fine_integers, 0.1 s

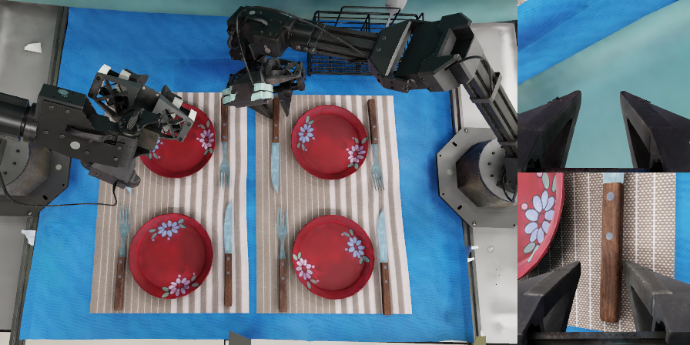R 130 -42 22, -46 -35 -81, -3 92 -38, 31. L 107 177 182, 70 4 -72, 33 87 36, 27. Camera -167 14 799, 21 -3 -98, 2 -100 3
13046,-4243,2226,-911,-26097,5306,3130,10703,17674,18169,5878,23174,2868,2733

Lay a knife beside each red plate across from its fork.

12907,-4207,2707,-871,-26125,5245,3268,10711,17675,18169,5860,23168,2861,2790
